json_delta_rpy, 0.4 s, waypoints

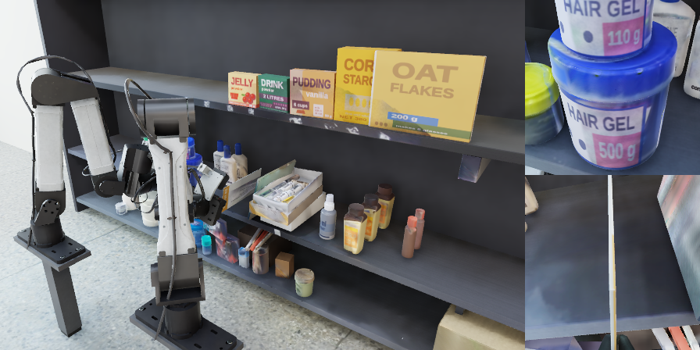R 341 -16 60, 95 7 -31, 2 -98 -18, 2. L 349 184 88, 93 30 -22, 30 -95 1, 98. Camera -376 -685 565, 74 55 -40, 60 -80 0

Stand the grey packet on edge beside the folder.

{"right": {"position": {"x": -1.8, "y": -3.7, "z": -6.7}, "rotation": {"roll": -2.2, "pitch": 1.1, "yaw": -0.5}, "grip": 0.00}, "left": {"position": {"x": 0.2, "y": 0.7, "z": 1.0}, "rotation": {"roll": 0.1, "pitch": 0.3, "yaw": 0.3}}}
